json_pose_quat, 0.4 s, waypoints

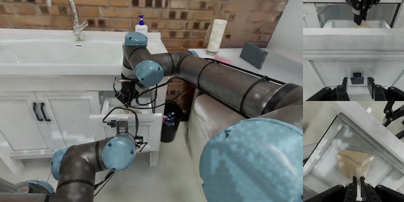R 494 25 456, 17 13 -98, -61 79 0, 8. L 365 33 373, 75 0 -67, 0 -100 0, 44. Camera -102 -5 897, 81 -11 -58, -10 -99 5
{"right": {"position": [0.494, 0.025, 0.456], "rotation": [0.102, -0.323, 0.940, 0.036], "gripper": 0.008}, "left": {"position": [0.365, 0.033, 0.373], "rotation": [0.001, -0.913, -0.002, -0.409], "gripper": 0.044}}

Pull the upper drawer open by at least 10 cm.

{"right": {"position": [0.506, 0.032, 0.437], "rotation": [0.101, -0.323, 0.940, 0.036], "gripper": 0.000}, "left": {"position": [0.365, 0.033, 0.374]}}
